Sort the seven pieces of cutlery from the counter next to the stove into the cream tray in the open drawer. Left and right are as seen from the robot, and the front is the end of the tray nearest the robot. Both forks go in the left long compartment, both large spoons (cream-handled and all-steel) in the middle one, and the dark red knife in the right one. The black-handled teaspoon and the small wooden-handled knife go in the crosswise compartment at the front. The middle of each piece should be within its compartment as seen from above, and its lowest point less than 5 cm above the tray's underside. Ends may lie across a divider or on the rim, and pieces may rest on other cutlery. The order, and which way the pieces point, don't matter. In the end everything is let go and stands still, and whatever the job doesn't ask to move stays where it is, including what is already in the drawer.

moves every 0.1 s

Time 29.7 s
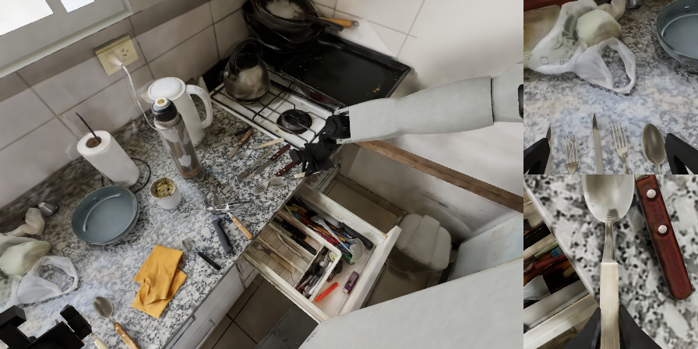C558 R534686369466593488467500594014e633572335 L389649258439560552572515568089e478644141 E457558

R507468484499507502490
R509457478500512504490
R514472460501517504490
R514493444501519503490
R513508429498518502490
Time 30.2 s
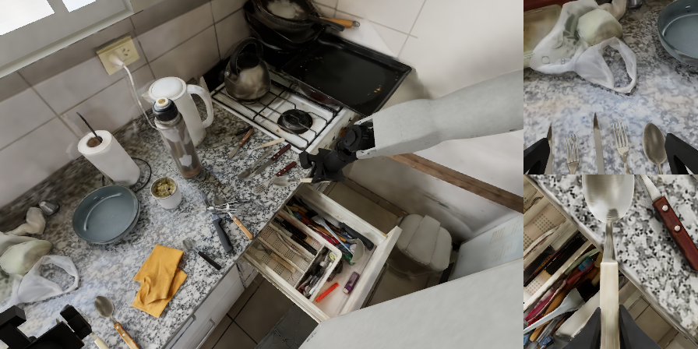C558 R538677352459591501494496600014e643560330 L389649258439560552572515568089e478644141 E457558

R510513419496516503490
R507508428498517504490
R506507432499518504490
R502518440498520502490
R498528447497522500490
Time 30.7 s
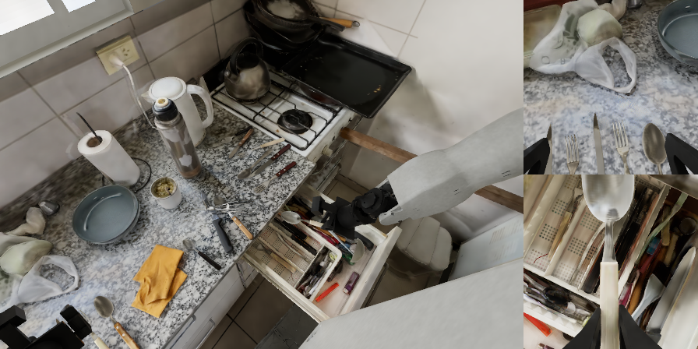C558 R543686320458590514528498596014e644563327 L389649258439560552572515568089e478644141 E457558

R490537458496522499490
R488525475497513500490
R489530484498514498490e487542494
R484533496499518497490e484547492
R480543496498522495490e477558489
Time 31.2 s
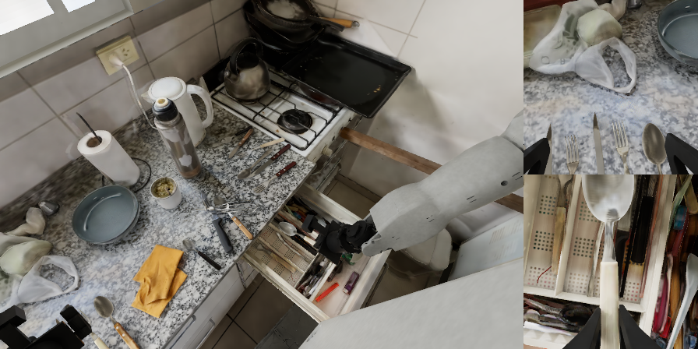C558 R539701313467591523553497585014e637583327 L389649258439560552572515568089e478644141 E457558

R468540495496517497490e471557491
R456529502496513499490e469550494
R455519516498509500490e471538496
R460513523500506501490
R477516516501503500490
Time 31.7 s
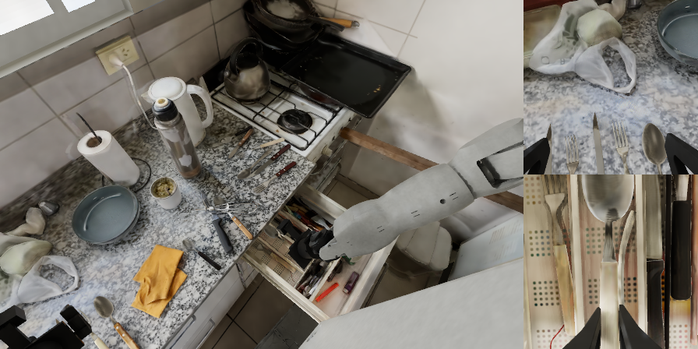C558 R523715314473593523567501575014e625603324 L389649258439560552572515568089e478644141 E457558

R489521510
R495519505
R497515503
R496505503
R497500502
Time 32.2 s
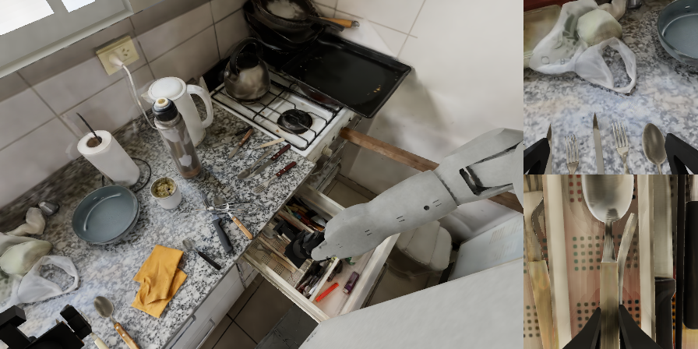C558 R522723316475594524567499574014e622608323 L389649258439560552572515568089e478644141 E457558

R499497503
R499497504
R499497504
R500497504
R500497503
R500498502
R499498500
R499498501
R500498501
R500498501
hold
R499498500
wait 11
R500498500500501500514
R500498500500501500511
R500498500500500500509
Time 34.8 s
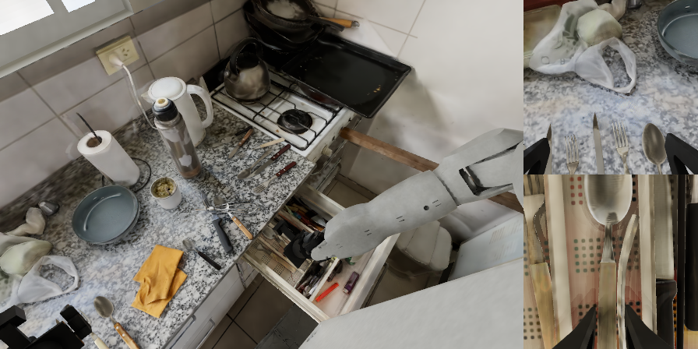C558 R521723316474594524567500574023e622608323 L389649258439560552572515568089e478644141 E457558

hold
hold
hold
R503490497
R505482495
R508468493499498501509
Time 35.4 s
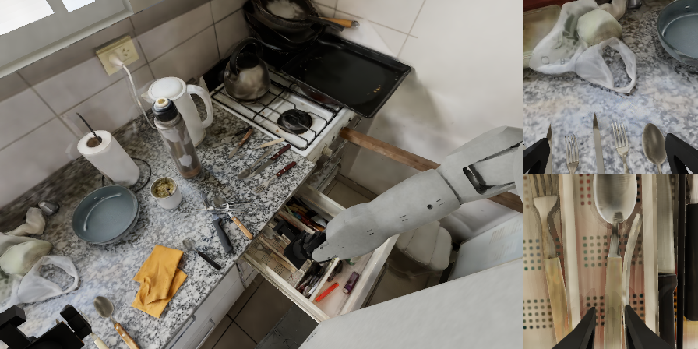C558 R522719314473593523567500575024e623606323 L389649258439560552572515568089e478644141 E457558

R513459494500497500509
R514452502500488499506
R512451509500480500500
R509450518501475500500
R508449524503474500500
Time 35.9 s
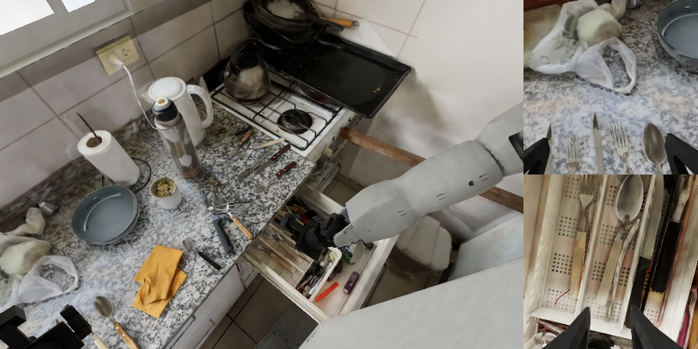C558 R527698314468594513542502591031e633588328 L389649258439560552572515568089e478644141 E457558

R508450522502473500500
R507450519502474500500
R508451524502474500500
R506453527502474500500
R502458544503475499500
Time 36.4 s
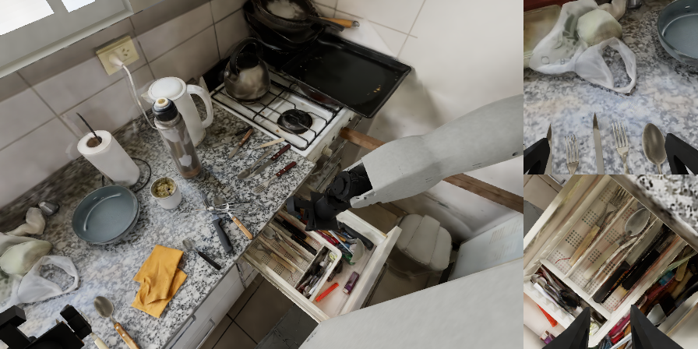C558 R530676323465594495494503600031e639568331 L389649258439560552572515568089e478644141 E457558

R497463557503476498500
R493473568503478497500
R489479573504480497500
R486482576504481497500
R483482574503482498500
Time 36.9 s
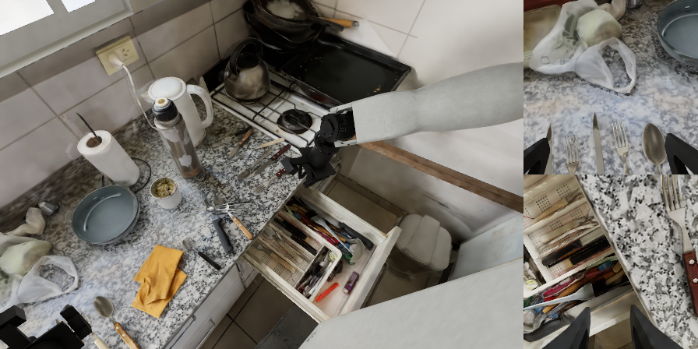C558 R528666353474596487458502591031e636566335 L389649258439560552572515568089e478644141 E457558

R482484565503484499500
R484487559502485499500e474522512
R486500545501488499500e475524510
R490517532500490499500
R498529512499493497500
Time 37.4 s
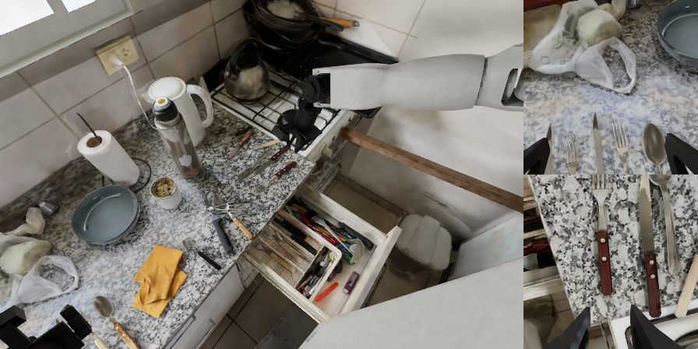C558 R523665379479597486440499580031e625575340 L389649258439560552572515568089e478644141 E457558

R496523501499496499500
R495508499
R498501500
R501498501
R501498502
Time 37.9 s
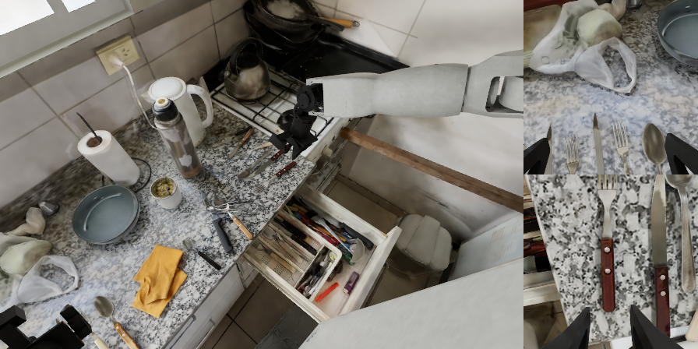C558 R521670377480596483437501578031e622579340 L389649258439560552572515568089e478644141 E457558

R501498501
R501498501
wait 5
R498508498
R497517496500499500500
R495526493
R491531489499498500500
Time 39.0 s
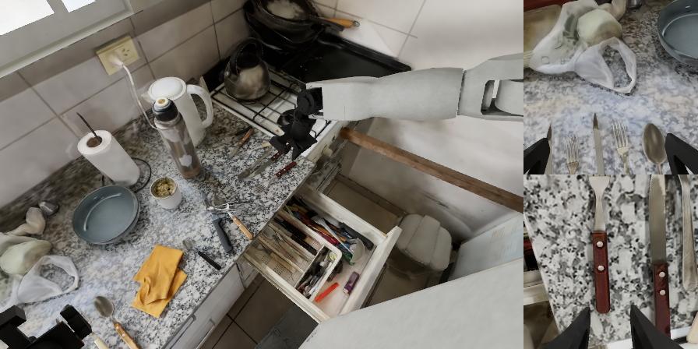C558 R521676378479597485437499578031e621581340 L389649258439560552572515568089e478644141 E457558

R491531488
R493527490
R495520495
R496516496
R497509498
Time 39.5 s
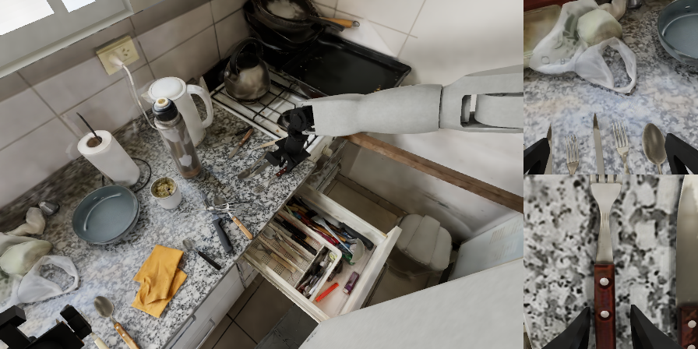C558 R517686374479596483436500577032e616587340 L389649258439560552572515568089e478644141 E457558

R498505499
R501504501500500499468
R501504501501500499468
R499504503502500500481
R498504504503501501487
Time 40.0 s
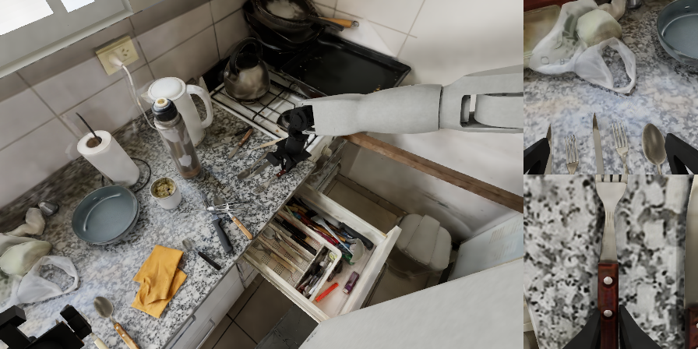C558 R518686373480596480435502576014e617587340 L389649258439560552572515568089e478644141 E457558

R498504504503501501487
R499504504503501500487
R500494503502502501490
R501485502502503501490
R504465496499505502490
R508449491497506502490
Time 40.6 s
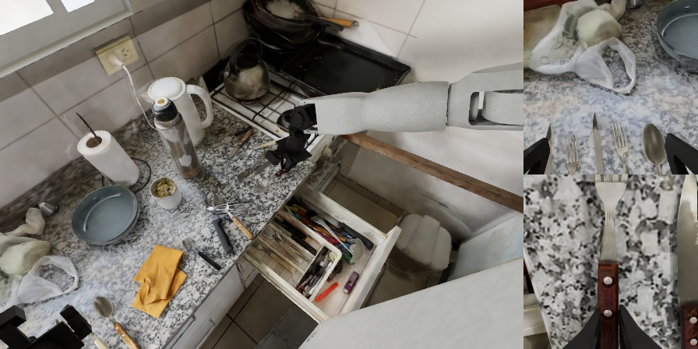C558 R518680371477596481439501579014e620584339 L389649258439560552572515568089e478644141 E457558

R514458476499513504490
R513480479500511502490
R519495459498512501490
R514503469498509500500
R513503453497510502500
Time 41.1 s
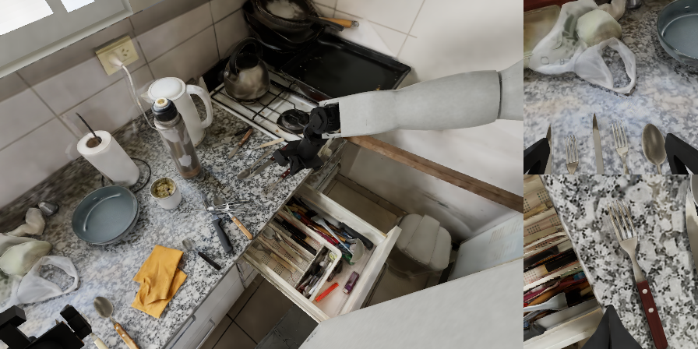C558 R522671358468594486457498590000e632573336 L389649258439560552572515568089e478644141 E457558

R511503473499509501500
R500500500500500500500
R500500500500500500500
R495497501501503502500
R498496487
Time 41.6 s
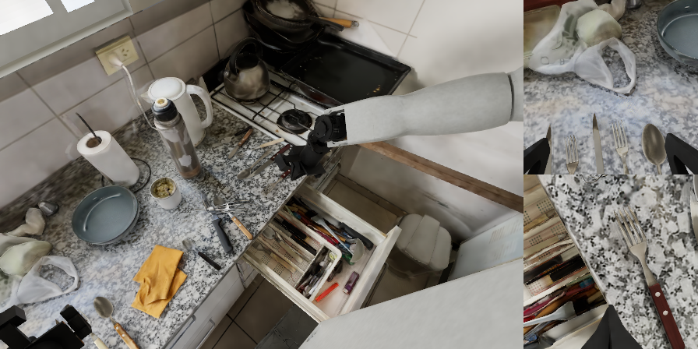C558 R522671354465593488462498592000e634571334 L389649258439560552572515568089e478644141 E457558

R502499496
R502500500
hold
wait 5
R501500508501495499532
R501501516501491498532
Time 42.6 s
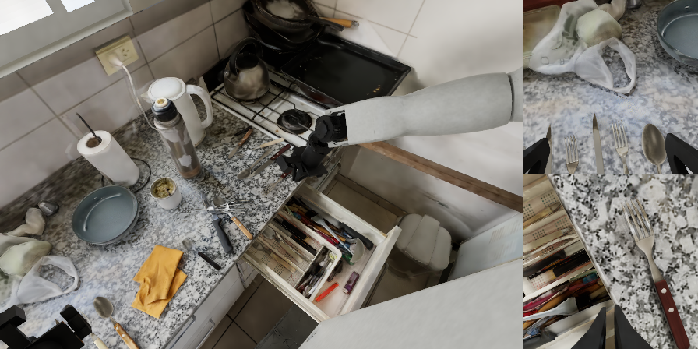C558 R525673355469594487458499591016e634572335 L389649258439560552572515568089e478644141 E457558

R500503529501486496525
R495501539502481496506
R492500541503481497500
R492499537503483498500
R494498527502487499500
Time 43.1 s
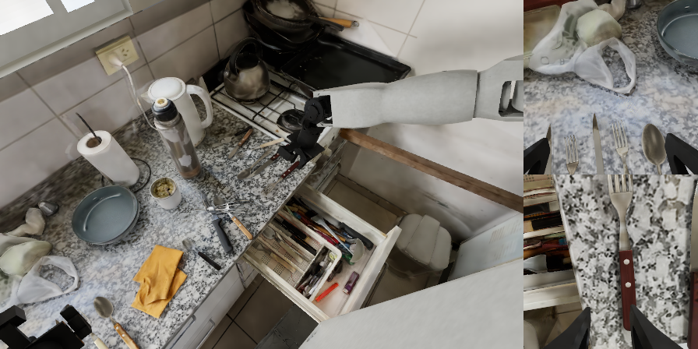C558 R526675372480596482433500575031e626578338 L389649258439560552572515568089e478644141 E457558

R495499518501491499500
R497498508500496499500
R496497502
R498497501
R498496500
R498496499
R498496500
R499497500
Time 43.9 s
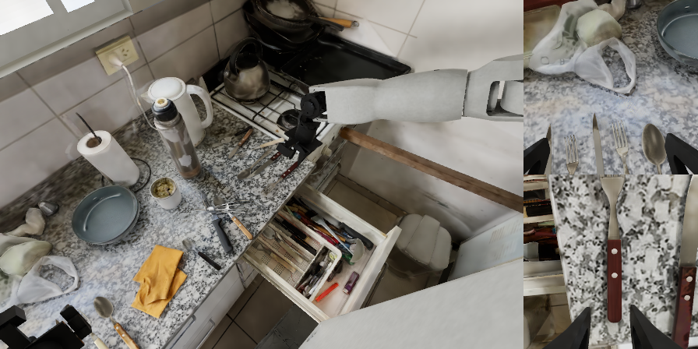C558 R525675375483597482430501571031e623580340 L389649258439560552572515568089e478644141 E457558

R499498500
R499498500
R499498500
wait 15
R497507499
R493516497500500501500
R492524495
R492526493
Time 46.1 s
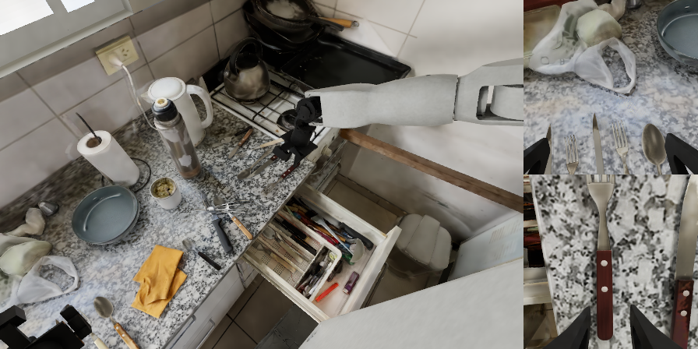C558 R522680375481597482429499571031e620583340 L389649258439560552572515568089e478644141 E457558

R497524494
R499520495
R500512497
R501506499
R502504500501500500469
